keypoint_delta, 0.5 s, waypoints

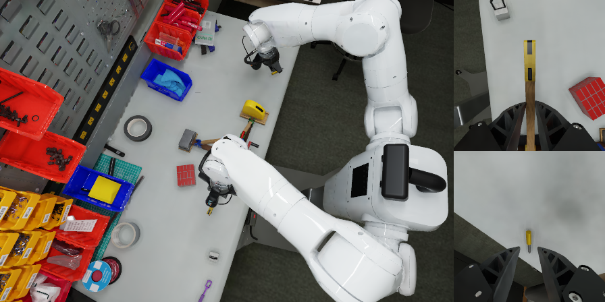R 195 902 623, 31 93 18, -49 -1 87, 22. L -26 832 84, -7 98 -17, -90 1 43, 11. Camera 966, 0 96 27, 100 0 0

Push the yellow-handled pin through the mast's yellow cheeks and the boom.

R520551507505498503498497509 L500500500510500495490500505
